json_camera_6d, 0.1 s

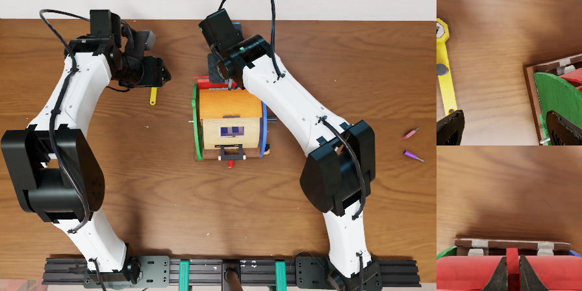R 24 -198 749, -4 -23 97, 100 -7 3, 8. L -156 -177 757, 42 -6 91, 91 6 -41, 60. Camera 786, 0 -32 -95
{"right": {"position": [0.024, -0.198, 0.749], "rotation": [-0.062, -0.972, -0.229, 0.997, -0.070, 0.029], "gripper": 0.008}, "left": {"position": [-0.156, -0.177, 0.757], "rotation": [0.026, -0.996, -0.080, 0.909, 0.057, -0.413], "gripper": 0.060}}

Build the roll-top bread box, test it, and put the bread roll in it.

{"right": {"position": [0.026, -0.192, 0.748], "rotation": [-0.035, -0.973, -0.227, 0.999, -0.038, 0.008], "gripper": 0.000}, "left": {"position": [-0.156, -0.177, 0.757], "rotation": [0.026, -0.996, -0.080, 0.909, 0.057, -0.413], "gripper": 0.060}}
